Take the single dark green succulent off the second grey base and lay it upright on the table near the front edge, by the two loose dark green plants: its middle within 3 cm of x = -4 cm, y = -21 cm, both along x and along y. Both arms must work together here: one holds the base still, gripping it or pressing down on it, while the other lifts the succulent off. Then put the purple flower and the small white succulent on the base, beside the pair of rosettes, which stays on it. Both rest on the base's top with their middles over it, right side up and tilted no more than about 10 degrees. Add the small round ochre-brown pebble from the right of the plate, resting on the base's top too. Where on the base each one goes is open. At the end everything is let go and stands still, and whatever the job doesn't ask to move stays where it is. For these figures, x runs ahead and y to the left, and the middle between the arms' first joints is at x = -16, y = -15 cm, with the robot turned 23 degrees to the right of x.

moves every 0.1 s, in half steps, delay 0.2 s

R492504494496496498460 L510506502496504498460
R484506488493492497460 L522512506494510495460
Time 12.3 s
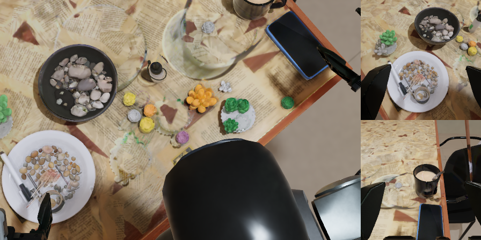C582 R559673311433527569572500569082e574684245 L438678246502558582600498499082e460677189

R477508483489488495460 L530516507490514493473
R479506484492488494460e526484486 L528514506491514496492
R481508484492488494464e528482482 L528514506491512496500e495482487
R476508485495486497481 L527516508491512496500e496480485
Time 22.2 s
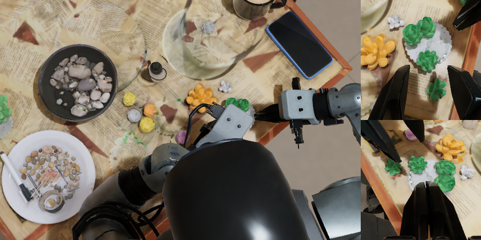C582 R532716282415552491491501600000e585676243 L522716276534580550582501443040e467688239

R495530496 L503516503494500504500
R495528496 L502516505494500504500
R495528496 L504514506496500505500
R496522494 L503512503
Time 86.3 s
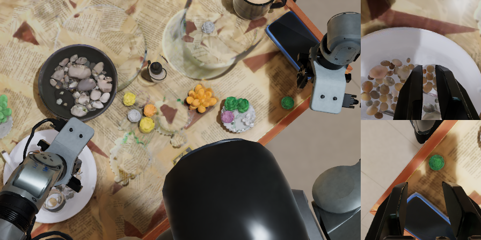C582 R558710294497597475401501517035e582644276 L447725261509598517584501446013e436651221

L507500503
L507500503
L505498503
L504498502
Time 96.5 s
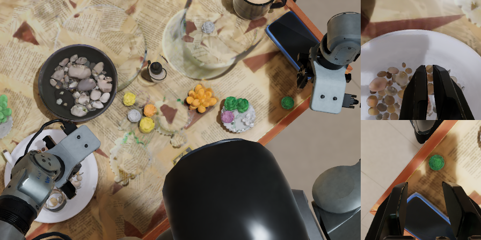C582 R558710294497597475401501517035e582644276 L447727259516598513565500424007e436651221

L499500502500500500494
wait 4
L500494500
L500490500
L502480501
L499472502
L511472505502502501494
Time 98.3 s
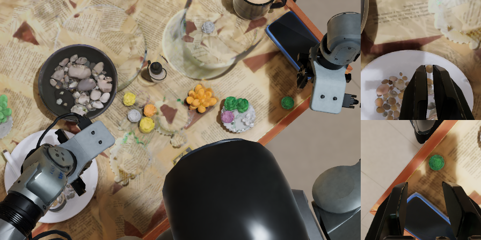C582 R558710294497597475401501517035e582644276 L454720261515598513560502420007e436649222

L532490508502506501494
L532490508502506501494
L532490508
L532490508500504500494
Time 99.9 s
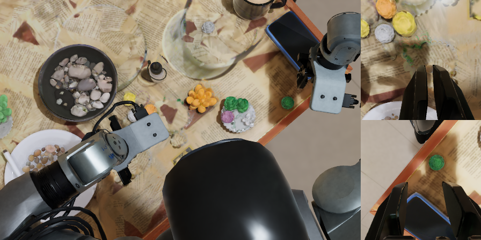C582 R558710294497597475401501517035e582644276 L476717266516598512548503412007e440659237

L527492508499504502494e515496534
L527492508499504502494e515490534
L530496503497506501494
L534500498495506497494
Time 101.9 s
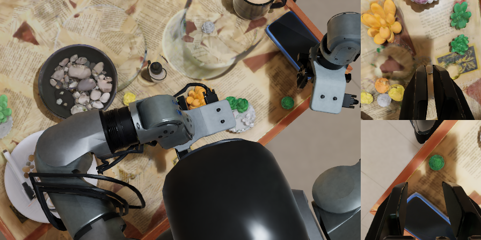C582 R558710294497597475401501517035e582644276 L503714273518598507531501405007e459656261

L525494507498504499494
L528496506498504499494
L529496509500506500494
L533496511
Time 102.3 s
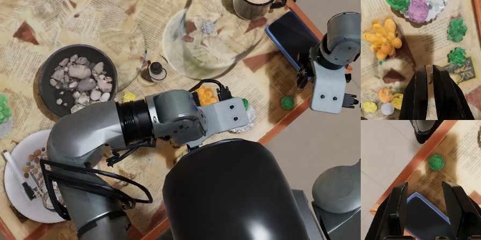C582 R558710294497597475401501517035e582644276 L508714274518598506528501404007e464654264

L529496513501506498494
L526494514
L526494514503504499494
L525494512502504501494
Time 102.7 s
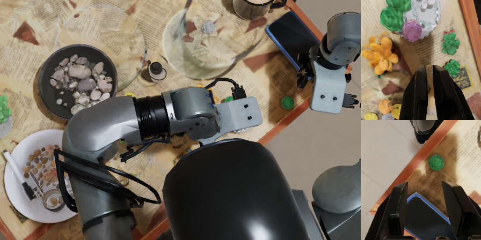C582 R558710294497597475401501517035e582644276 L514714275519598504525499403007e469654266

L522494510
L519496511503504499494
L514496509
L514498509
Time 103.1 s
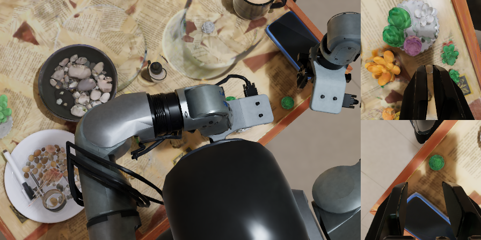C582 R558710294497597475401501517035e582644276 L518714276519598504522500403007e474654267

L514498509
L514500509502502501494e514488504
L512500508
L511500505501502498494
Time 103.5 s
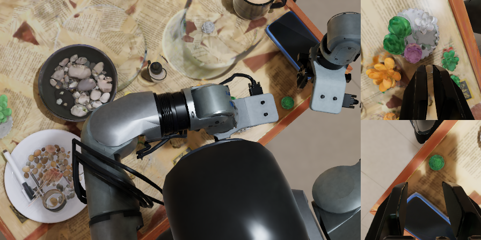C582 R558710294497597475401501517035e582644276 L521714277519598504521500402007e476654267

L509500504
L511500505
L511500505502502501494
L509500504
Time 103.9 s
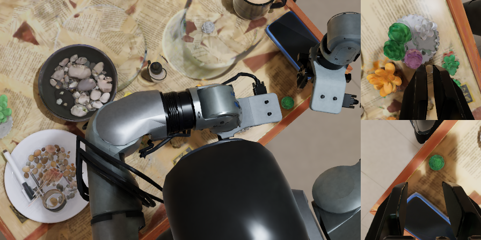C582 R558710294497597475401501517035e582644276 L522715277519598504520500402007e478653267

L508498506
L508498506501502498494
L508498506
L508498506
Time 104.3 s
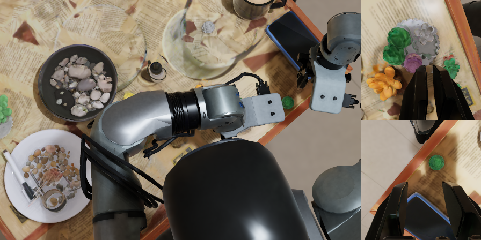C582 R558710294497597475401501517035e582644276 L524716277519598504519500402007e479653268

L508498506
L508498506503502499494
L508498506
L509498504
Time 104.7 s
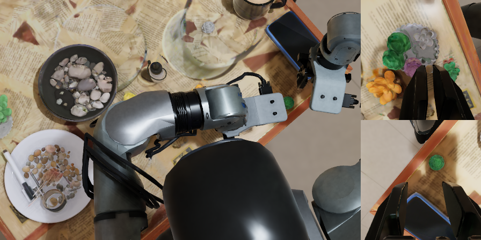C582 R558710294497597475401501517035e582644276 L524716278520598503518500402007e480653268

L506498505
L505496504
L503496503
L503496503
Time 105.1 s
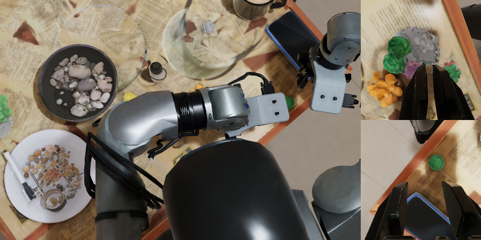C582 R558710294497597475401501517035e582644276 L525717278520598504518500402007e481654268

L503496503
L503496503
L502496501
hold
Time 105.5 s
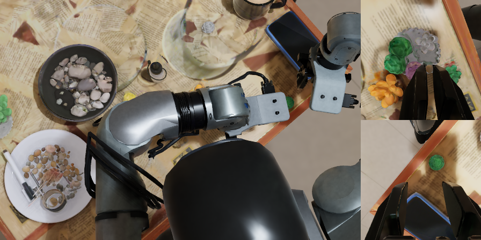C582 R558710294497597475401501517035e582644276 L525717278520598504518501402007e481653268

hold
L503510495
L501520489
L501524489
L499522493
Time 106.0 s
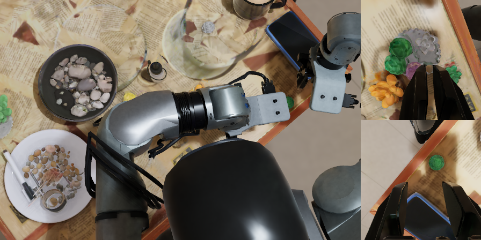C582 R558710294497597475401501517035e582644276 L526717278520598504518501402007e481654268

L500518496
L499518497
L501516498
L501516498
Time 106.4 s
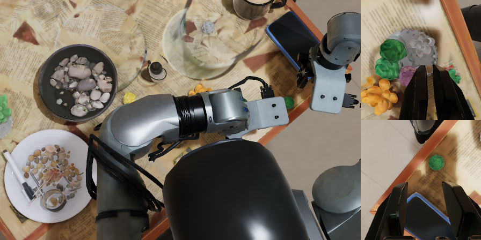C582 R558710294497597475401501517035e582644276 L526720277520598504518500402007e481656267

L499512497499502502514
L499508497499502502508
L499504497
hold
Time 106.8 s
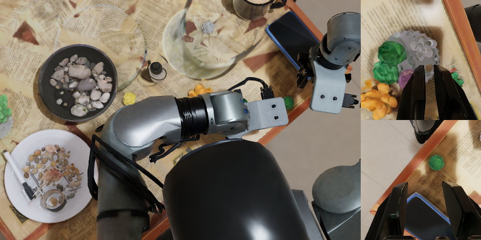C582 R558710294497597475401501517035e582644276 L526722277520598505518501402013e482657267

hold
hold
hold
L498498499
L498492499
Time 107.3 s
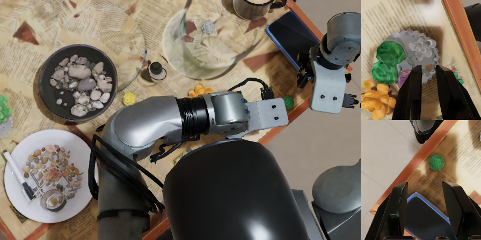C582 R558710294497597475401501517035e582644276 L526722277520598504518501402015e482657267

L501484498
L501478498
L497472497
L494468495
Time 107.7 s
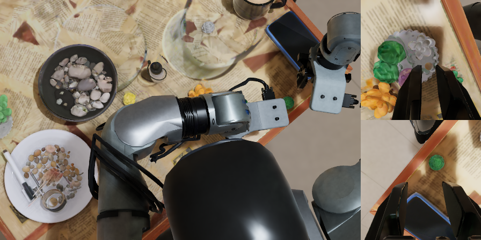C582 R558710294497597475401501517035e582644276 L526721277519598505517502401015e482656267

L493466492
L493466490
L495472491
L492474488
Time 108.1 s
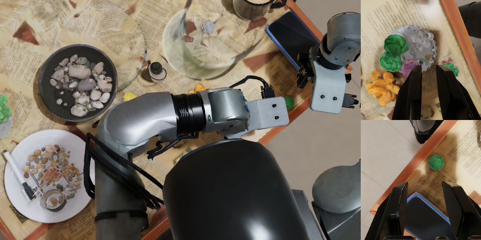C582 R558710294497597475401501517035e582644276 L525716277519598505517502401015e480654267

L488474488
L484470486
L485470484
L486470483
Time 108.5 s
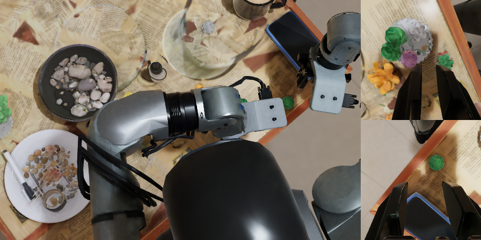C582 R558710294497597475401501517035e582644276 L523712275519598505517502401015e478651268

L486470483
L485472484
L492480490
L499490493
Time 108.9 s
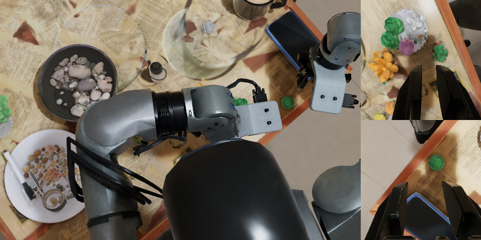C582 R558710294497597475401501517035e582644276 L520707273519598505517502401015e474649267

L502494496
L501496498
L501496498
hold
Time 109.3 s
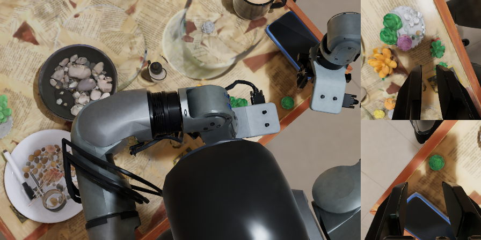C582 R558710294497597475401501517035e582644276 L519706272519598504517501401015e473648267

hold
hold
hold
hold
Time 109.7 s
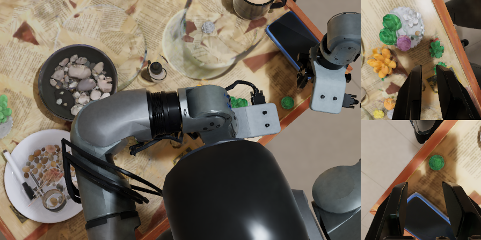C582 R558710294497597475401501517035e582644276 L519705272520598504517501401015e473648267

hold
hold
hold
hold
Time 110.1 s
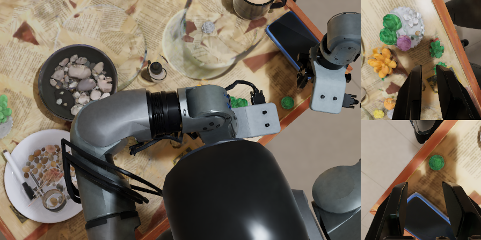C582 R558710294497597475401501517035e582644276 L519705272520598504517501401015e473648267

hold
hold
hold
hold
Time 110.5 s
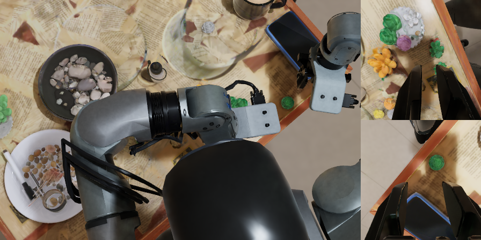C582 R558710294497597475401501517035e582644276 L519705272520598504517501401015e473648267

hold
hold
hold
hold
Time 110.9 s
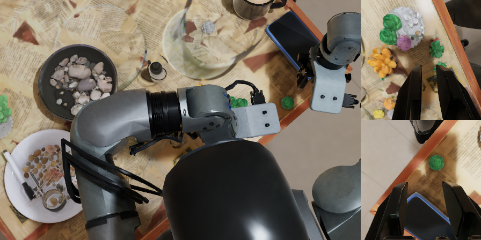C582 R558710294497597475401501517035e582644276 L519705272520598504517501401015e473648267

done
